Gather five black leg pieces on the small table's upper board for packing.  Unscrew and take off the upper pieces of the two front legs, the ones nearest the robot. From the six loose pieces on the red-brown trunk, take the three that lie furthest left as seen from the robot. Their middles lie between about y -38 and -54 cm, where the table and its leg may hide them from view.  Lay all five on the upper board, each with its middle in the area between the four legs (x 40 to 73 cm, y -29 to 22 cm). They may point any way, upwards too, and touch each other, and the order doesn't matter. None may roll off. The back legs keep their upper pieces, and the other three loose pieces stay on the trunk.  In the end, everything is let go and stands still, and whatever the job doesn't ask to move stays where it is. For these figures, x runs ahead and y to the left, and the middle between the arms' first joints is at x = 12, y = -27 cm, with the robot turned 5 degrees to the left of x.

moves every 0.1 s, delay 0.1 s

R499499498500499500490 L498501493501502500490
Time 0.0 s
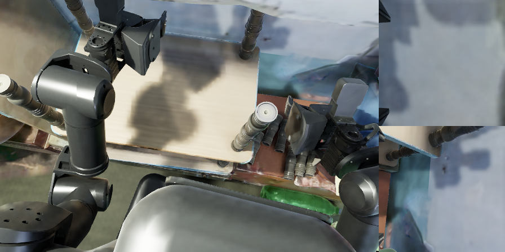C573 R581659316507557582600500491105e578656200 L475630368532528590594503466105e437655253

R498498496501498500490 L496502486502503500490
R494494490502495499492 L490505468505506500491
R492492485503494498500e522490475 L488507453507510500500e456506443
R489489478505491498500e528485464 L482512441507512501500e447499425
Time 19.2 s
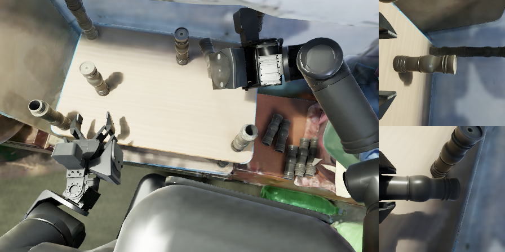C573 R519667340459584537591531529037e588621257 L434666309496517598600501504071e399627182

R493528512
R498520506
R499513502
R499506501
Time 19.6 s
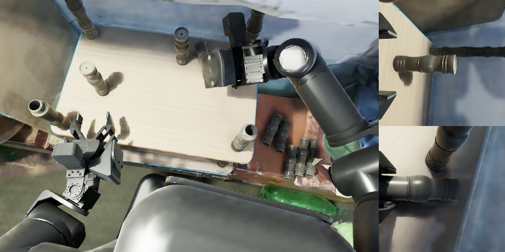C573 R517676344461585536591530529037e582621260 L434666309496517598600501504071e399627182

R499502500
hold
hold
R499500500499500499522
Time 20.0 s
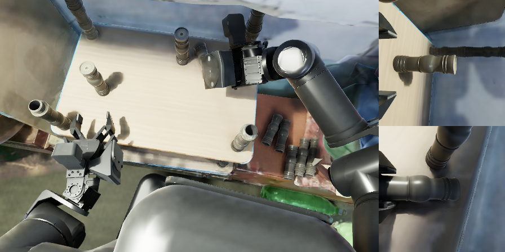C573 R517677344461585536591530529037e581621260 L434666309496517598600501504071e399627182

R499500500499500499522
R500500501500500500518
R501500501500500500506
R503493501
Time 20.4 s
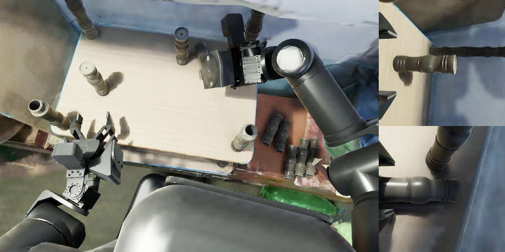C573 R516677344461585536591530528057e581621260 L434666309496517598600501504071e399627182

R504485501
R507466503501502497500
R509451503503503494500
R507443502504503492500e506480508
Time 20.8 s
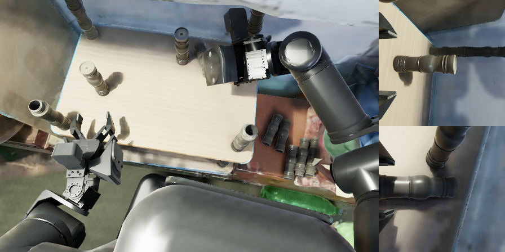C573 R519670344466587536593526526058e582619261 L434666309496517598600501504071e399627182

R508444500504504489500e505478509
R516451496506504488510
R522457491507504488510
R540479485508502490507
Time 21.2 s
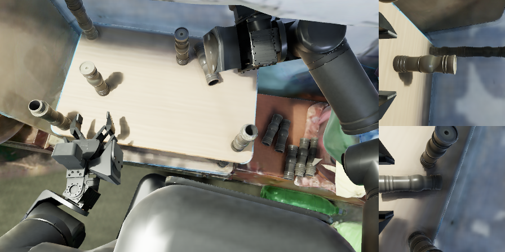C573 R525650342482589542597509521063e586613262 L434666309496517598600501504071e399627182

R550495482509499494500e546501471
R560518480509498497500e551512456
R560528479509497499500
R556536477507497501500
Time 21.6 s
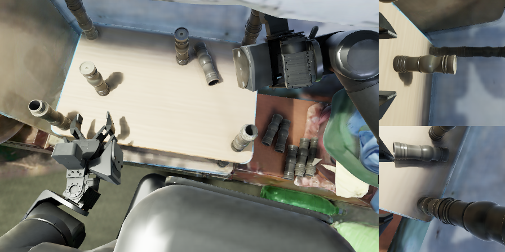C573 R545650336488584553597499523068e601614250 L434666309496517598600501504071e399627182

R552536479506497502500
R549539480505498502500
R549542479505498502500
R548547478504499503500
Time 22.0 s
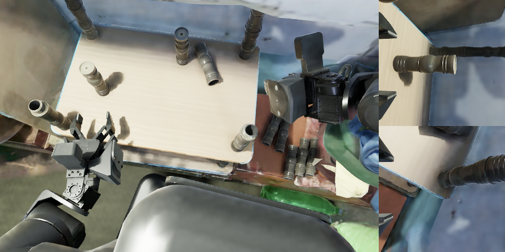C573 R565664329483578561596499527068e615618228 L434666309496517598600501504071e399627182

R549552476503500502500
R546556475502502502500e509502457
R544561474500503502500e503506465
R537565474497508501500
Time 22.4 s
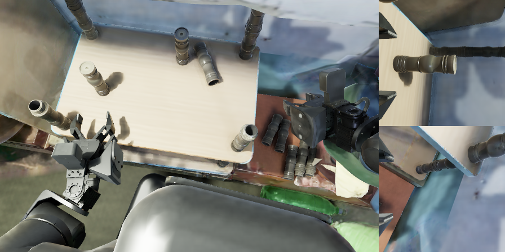C573 R583683321481572566596501528068e620618210 L434666309496517598600501504071e399627182

R533567475495512499500
R512568476490518497500
R498568477486524496500
R476556483484525499500
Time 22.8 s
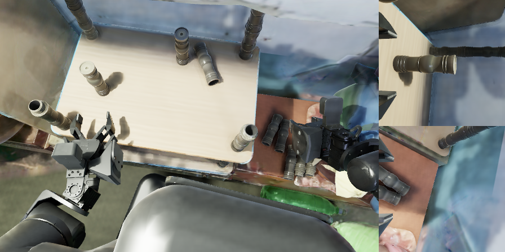C573 R594708312498579562600498506068e616626206 L434666309496517598600501504071e399627182

R471547487483526499500
R465537494483526500500e447544524
R463534497483526502500e442539528
R467532499486523504500
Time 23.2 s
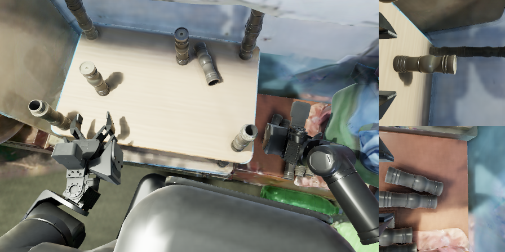C573 R584727306520591537595492470068e600642214 L434666309496517598600501504071e399627182

R475531499488519503500
R490522503493512502500
R497516505498505502500
R503507504
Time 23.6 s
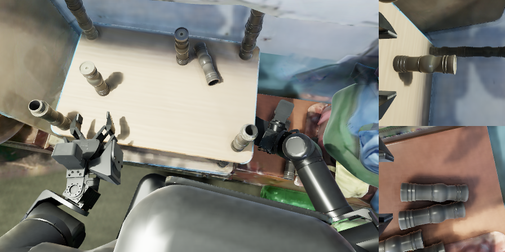C573 R575738306522596519587490452068e585649222 L434666309496517598600501504071e399627182

R501502502
R498500502
R499500502
hold
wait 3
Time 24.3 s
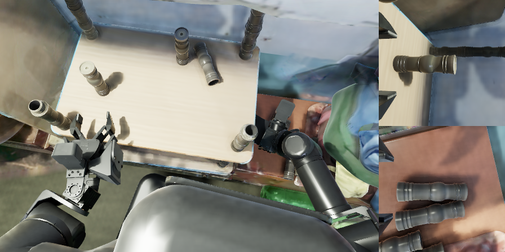C573 R576740306522596519586490451068e584649223 L434666309496517598600501504071e399627182

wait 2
R502505500500500500489
R505509501500499501489
R509522503500500502491
R511531506
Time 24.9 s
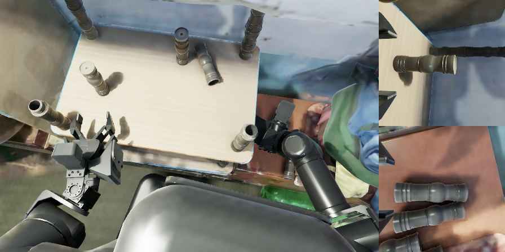C573 R577743307520596520587492451058e583649225 L434666309496517598600501504071e399627182

R508533505499501498500
R503530506498501497500
R501523505
R503516504
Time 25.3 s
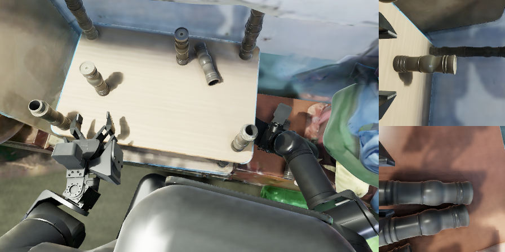C573 R579755309521596519586491451057e577648234 L434666309496517598600501504071e399627182

R505509502
R503505501
R501501501500500500465
R500500500500500500465
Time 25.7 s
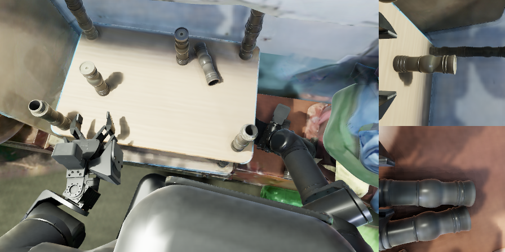C573 R580759310522596519586490450052e573646239 L434666309496517598600501504071e399627182

R500499500500500500475
R500499499500500500485
R500500499500500500485
R500501498500500500485
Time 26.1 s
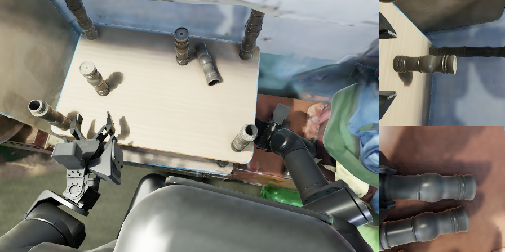C573 R580758311522596519586490450037e573646239 L434666309496517598600501504071e399627182

hold
hold
hold
hold
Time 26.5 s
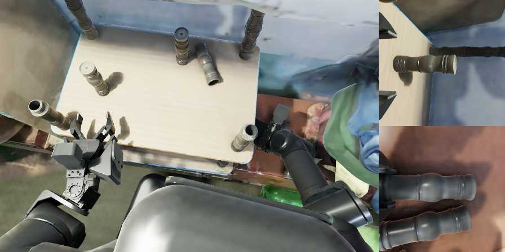C573 R580759310522596519586490451037e574646238 L434666309496517598600501504071e399627182

R500495500
R500491500
R502476501500497500490
R503463502500495500490
R509445505502486500490
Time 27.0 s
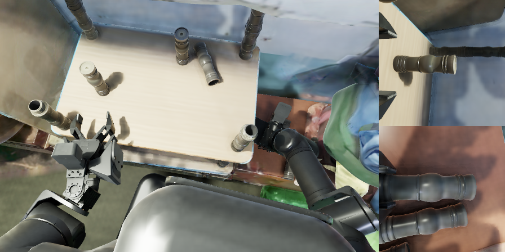C573 R581752310522596518587489453037e579646234 L434666309496517598600501504071e399627182

R513434506503479500490
R518428507504475499490
R517427509505473499490
R512425512505471499490
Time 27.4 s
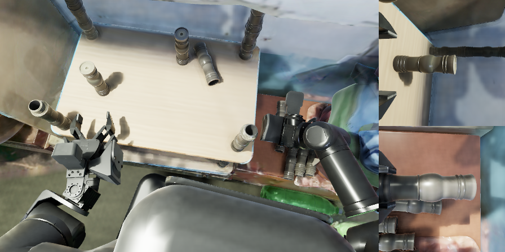C573 R585727311515595526597490480037e597640226 L434666309496517598600501504071e399627182

R508425512505470499490
R499424514506469500490
R494425515507468500490
R479429518508469501490
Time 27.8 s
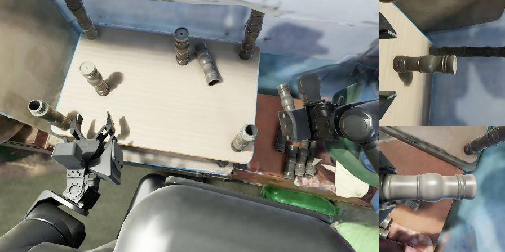C573 R586699315500593536597492522037e612625226 L434666309496517598600501504071e399627182

R470434519508470502490
R456442519507472503490
R451448520507474503490
R441456519505475504490
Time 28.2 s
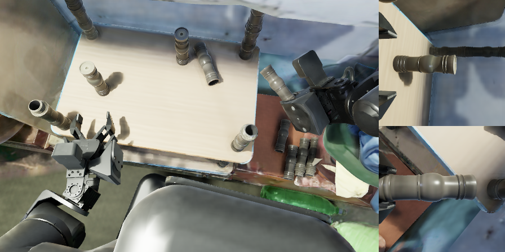C573 R572675321479589540581493558037e617612231 L434666309496517598600501504071e399627182

R438461519504476504490
R433469517503478503490
R432475516502479502490
R429487511500480499490
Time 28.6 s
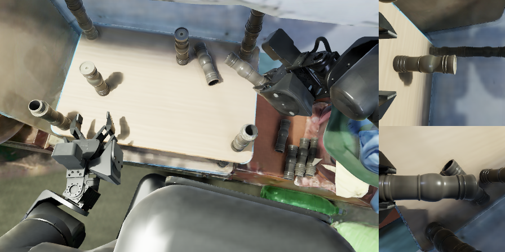C573 R547661328462586534558494581037e611606244 L434666309496517598600501504071e399627182

R430495509500481495490
R431508502498483490490
R434517498498484487490
R445526494498487486490
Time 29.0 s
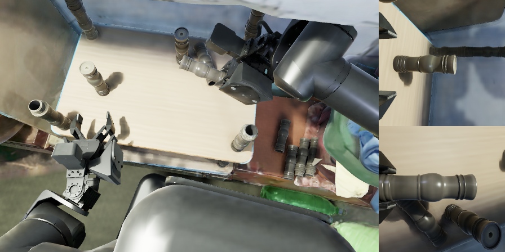C573 R523661331461589524538492592037e597602260 L434666309496517598600501504071e399627182

R457530493498491486490
R474531495499495490490
R484529497499497494490
R496523500
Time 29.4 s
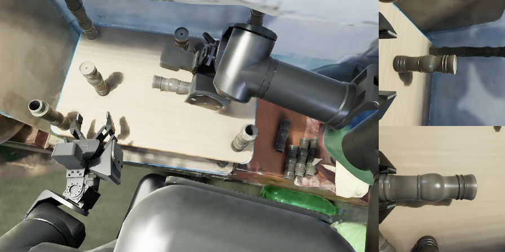C573 R503673328474595516522490597037e577602270 L434666309496517598600501504071e399627182

R499516500
R501507501
R500503501
hold
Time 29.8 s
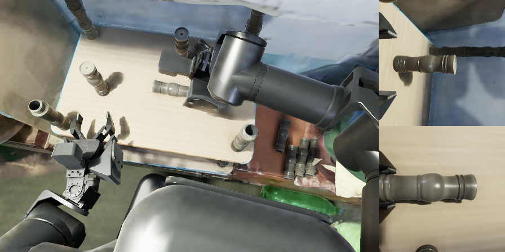C573 R503678328476596515522490597037e574604270 L434666309496517598600501504071e399627182

hold
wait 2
R500500500501500500522
R500500500501500500522
R500500499500500500518
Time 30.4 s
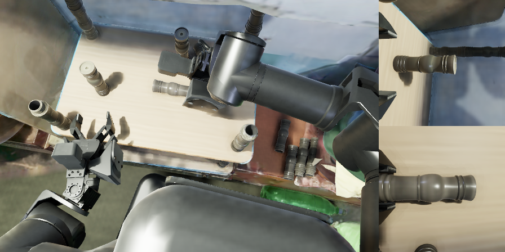C573 R503678328476596516522489597046e574604270 L434666309496517598600501504071e399627182

R501499500500500500506
hold
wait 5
R500492500
R500485499
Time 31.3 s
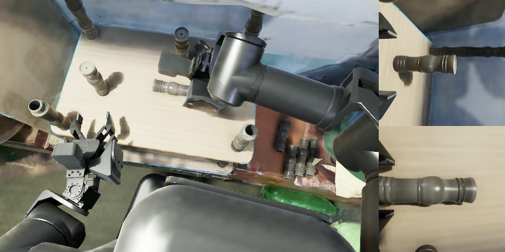C573 R503678328476596516522489597058e575604270 L434666309496517598600501504072e399627182

R511476501500503502500
R522472503500507504500
R544475510501513506500
R556480512501517508500
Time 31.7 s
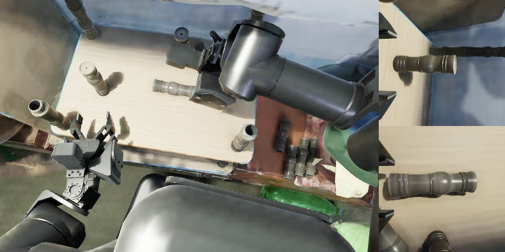C573 R507670328475595517527490596058e579601270 L434666309496517598600501504072e399627182

R568490510501521509510
R568496505502522510510
R568506496504524509507
R567513490505525508500
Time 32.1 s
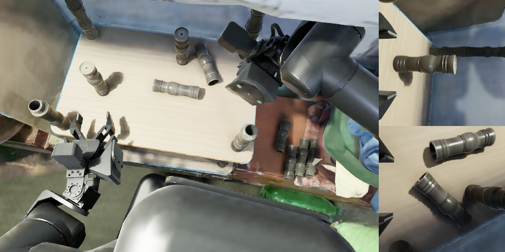C573 R536664333470590531556491582067e599606256 L434666309496517598600501504072e399627182

R561524480505525507500
R559531477505526506500e530528439
R552542472504526505500e523525439
R550547471503527503500
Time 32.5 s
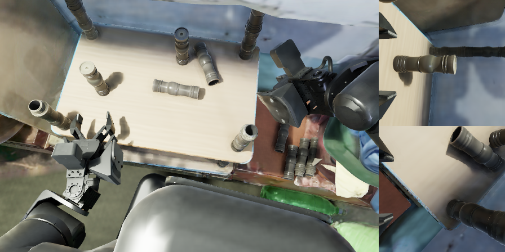C573 R561672327478584550583489555068e612617234 L434666309496517598600501504072e399627182

R541556469500526503500
R538560471499526503500
R533566474498525504500
R531569476497525504500
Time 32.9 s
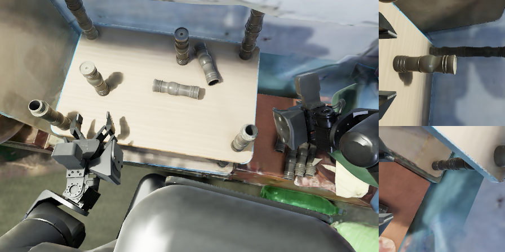C573 R578691318496581558597490521068e615626215 L434666309496517598600501504072e399627182

R527571478496524504500
R523571480496523504500
R522571483497523505500e468534488
R520570485497522505500e464534494
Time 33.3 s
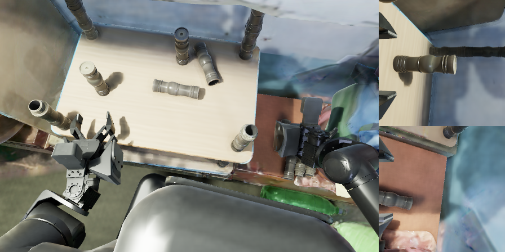C573 R590717312511582556599495488068e608636208 L434666309496517598600501504072e399627182

R516561489497518505500
R512551495498513503500
R508532501499507502500
R503519503499503501500
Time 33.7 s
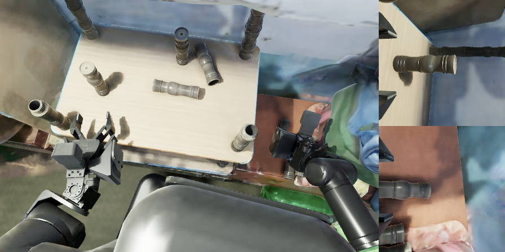C573 R596738309518584551594500467068e597646209 L434666309496517598600501504072e399627182

R502508504
R499504501
R498502500
R498501499
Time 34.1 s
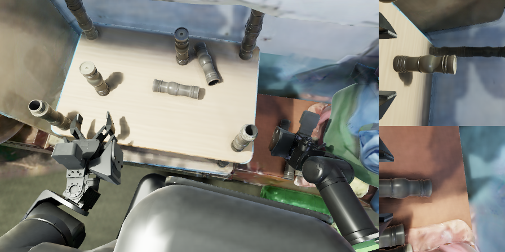C573 R597741310518585550594500465068e594647211 L434666309496517598600501504072e399627182

R498501499
R498502499
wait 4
R501504502499500499500
R502508505499500498500
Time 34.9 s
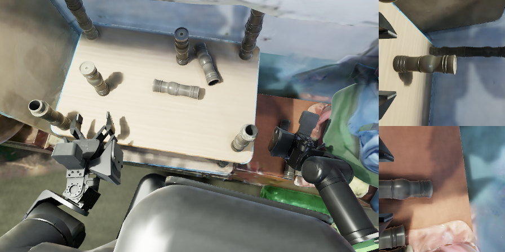C573 R597742310519585550594500465068e594647212 L434666309496517598600501504072e399627182

R502515512499499495500
R503521516498499494500
R503525517498500495500
R506524517499500496500
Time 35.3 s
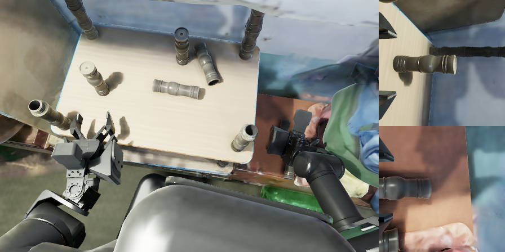C573 R598749314523585548594493466068e588648220 L434666309496517598600501504072e399627182

R507520513
R506515510
R506510508
R504507506
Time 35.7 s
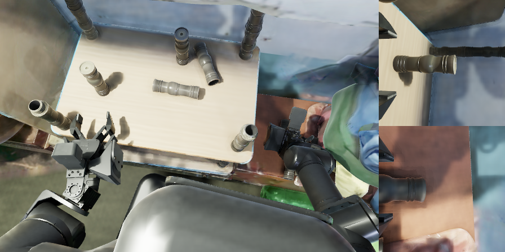C573 R599757318525584548594491467068e579648232 L434666309496517598600501504072e399627182

R503503504
R502501502
R501500501500500499460
R500499501500500499460
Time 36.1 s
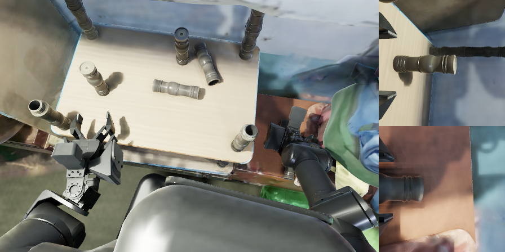C573 R600758319526584547594490466063e576646237 L434666309496517598600501504072e399627182

R500499501500500500464
R499499501500500500483
R501499499500500500485
R501499500500500500485
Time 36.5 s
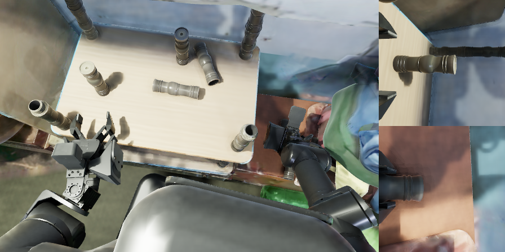C573 R600758320526584547594490467037e575646237 L434666309496517598600501504072e399627182

R501500499500501500485
hold
hold
hold
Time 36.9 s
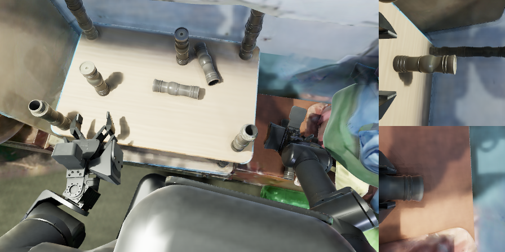C573 R601758319526584547594489466037e576646237 L434666309496517598600501504072e399627182

hold
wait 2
R500498500
R500495500
R501485500500499500490
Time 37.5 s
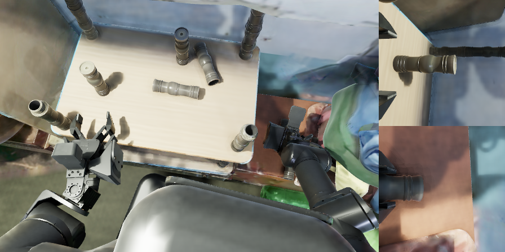C573 R600757320526584547593490466037e577647235 L434666309496517598600501504072e399627182

R500476499
R495463499500495501490
R490454498500491502490
R486442498501487502490
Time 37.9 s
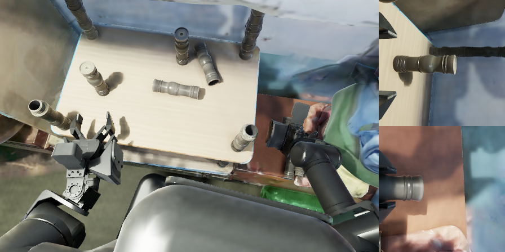C573 R598747319524585547595490470037e588646226 L434666309496517598600501504072e399627182

R482435496501485502490
R478430497501483503490
R477429497501482503490
R477429499501481502490
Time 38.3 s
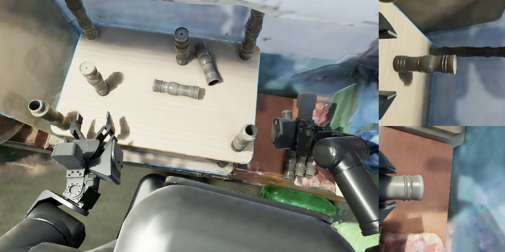C573 R590722317509586550599495490037e603639216 L434666309496517598600501504072e399627182

R476428502501481502490
R474428506501481502490e515480509
R472428508502481502490e510482515
R468430512502481502490
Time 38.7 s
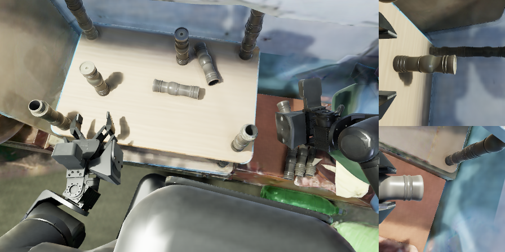C573 R579696316492587549598499518037e611630218 L434666309496517598600501504072e399627182

R467432515502481501490
R461436521503481501490
R455440524503480501490
R449448526504480500490e490469548
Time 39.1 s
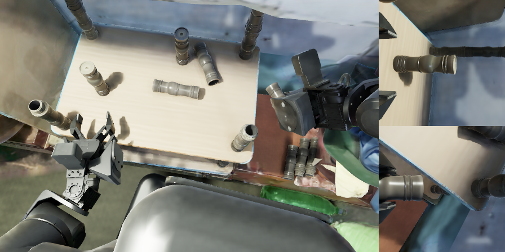C573 R564671321477586545590502544037e611623230 L434666309496517598600501504072e399627182

R447454528504482499490e487466548
R441467522504482499490
R435475518504483498490
R431491505503485498490
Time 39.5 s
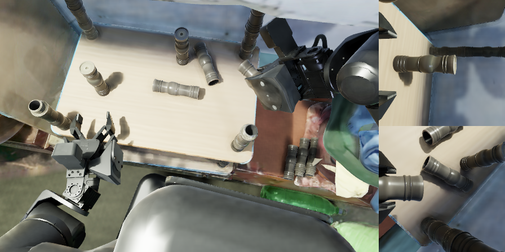C573 R541655330465584542576499565037e605613248 L434666309496517598600501504072e399627182

R429501494503486498490e470493528
R433514483502488497490e472501520
R436520477502490497490
R438526471501492497490
